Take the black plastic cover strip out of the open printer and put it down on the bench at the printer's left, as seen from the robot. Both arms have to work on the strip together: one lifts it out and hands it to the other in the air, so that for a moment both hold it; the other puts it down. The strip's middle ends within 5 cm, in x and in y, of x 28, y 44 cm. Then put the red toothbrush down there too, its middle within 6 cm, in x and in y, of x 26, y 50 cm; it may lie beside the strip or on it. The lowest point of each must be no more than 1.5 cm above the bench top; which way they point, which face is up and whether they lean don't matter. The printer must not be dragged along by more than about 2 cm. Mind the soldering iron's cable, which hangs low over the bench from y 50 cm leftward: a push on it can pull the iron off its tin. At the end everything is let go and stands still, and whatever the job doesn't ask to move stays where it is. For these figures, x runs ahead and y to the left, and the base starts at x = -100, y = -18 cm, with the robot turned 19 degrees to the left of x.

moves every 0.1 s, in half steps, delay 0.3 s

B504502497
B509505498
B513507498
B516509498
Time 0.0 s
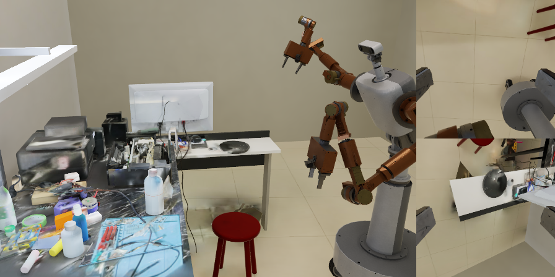C520 R624597826459591498409459494084e667575897 L603663577489599500492499600084e640666558 E500529

B517510498
B517510498
B517510498
B517509498
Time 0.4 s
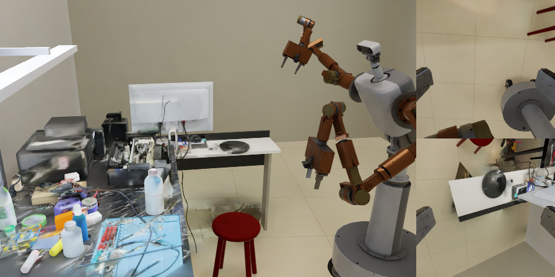C520 R621597825459591498409459494084e665575895 L599663576489599500492499600084e636666556 E500529

B517509498
B517509498
B517510498
B517510498
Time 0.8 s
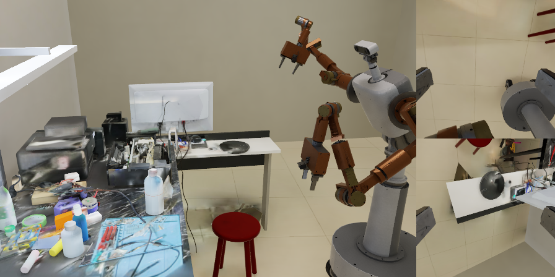C520 R617597822459591498409459495084e662575893 L595663574489599500492499600084e632666554 E500529

B517510498
B517510498
B517510498
B518510498
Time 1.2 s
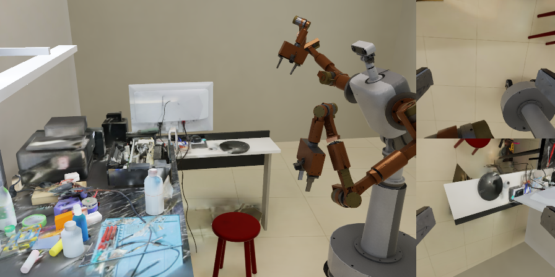C520 R613597820459591499409459495084e658575890 L590663571489599500493499600084e627666552 E500529

B518509498
B518509498
B517509498
B517510497
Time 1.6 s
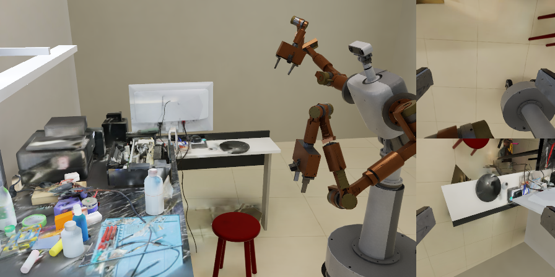C520 R610597818459591499409459495084e654575888 L585663569489599501493499600084e622666549 E500529

B517510498
B517510498
B517510498
B517510498
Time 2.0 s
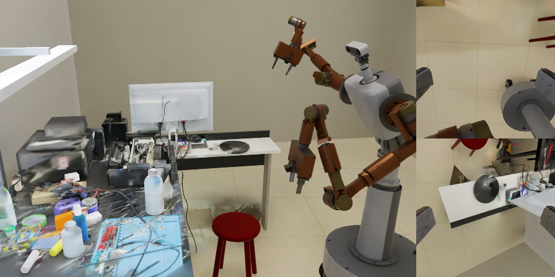C520 R606597815459591499409459496084e651575886 L580663567489599501493499600084e617666547 E500529

B517509498
B517509498
B517509498
B517510498
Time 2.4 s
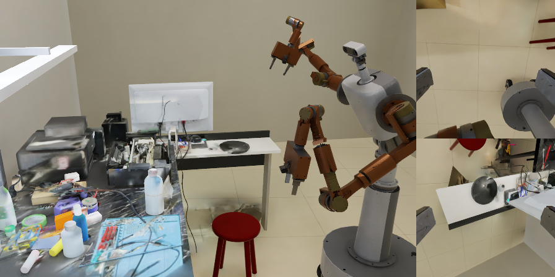C520 R602597813459591499409459496084e647575883 L576663565489599501494499600084e613666544 E500529

B517510497
B517510497
B517510498
B517510498
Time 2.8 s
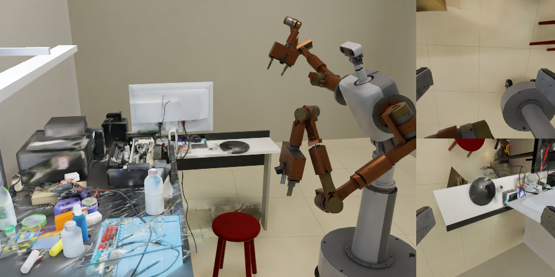C520 R598597811459591499409459496084e644575881 L571663563489599501494499600084e608666542 E500529

B517509498
B517509498
B517509498
B517510498
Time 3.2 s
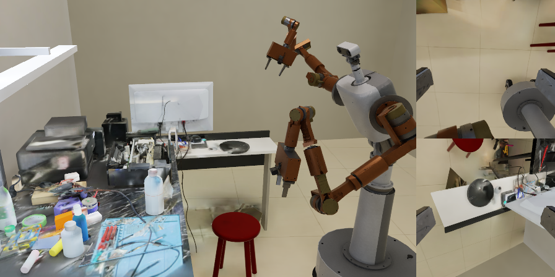C520 R594597809459591499409459497084e640575878 L566663561489599501495499600084e603666540 E500529

B517510498
B518510498
B518510498
B518510498
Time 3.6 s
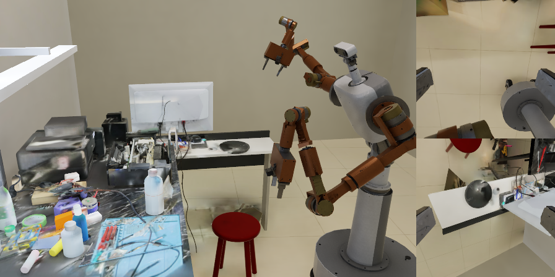C520 R590597806459591499409459497084e637575876 L562663559489599501495499600084e598666538 E500529

B517510498
B517510497
B517509498
B517509498
